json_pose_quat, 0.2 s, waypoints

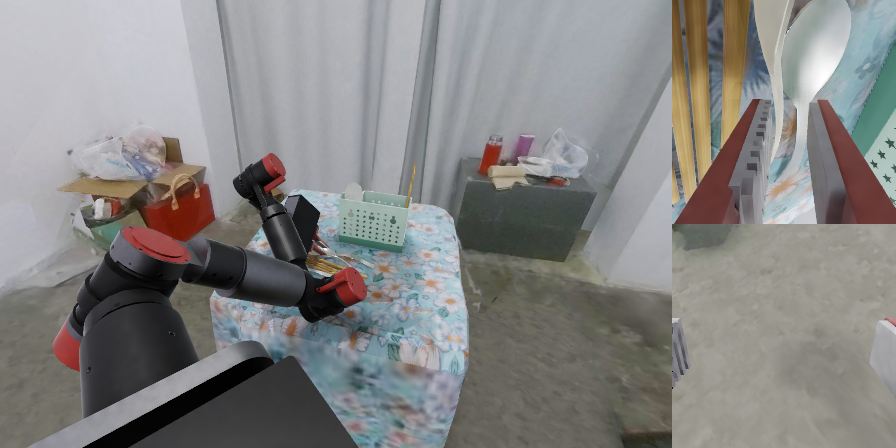R 601 -389 -164, 72 2 -69, 0 -100 -3, 70. L 470 633 47, 63 -4 -78, 67 53 52, 13. Base. Head 53 31. Camera 76 42 550, 51 69 -51, 81 -59 1
{"right": {"position": [0.601, -0.389, -0.164], "rotation": [0.012, -0.920, 0.005, -0.392], "gripper": 0.070}, "left": {"position": [0.470, 0.633, 0.047], "rotation": [0.301, 0.464, 0.820, 0.146], "gripper": 0.013}, "base": [0.000, 0.000, 0.000], "head": [0.918, 0.536]}

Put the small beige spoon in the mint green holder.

{"left": {"position": [0.471, 0.634, 0.042], "rotation": [0.301, 0.463, 0.820, 0.150], "gripper": 0.012}, "head": [0.916, 0.536]}
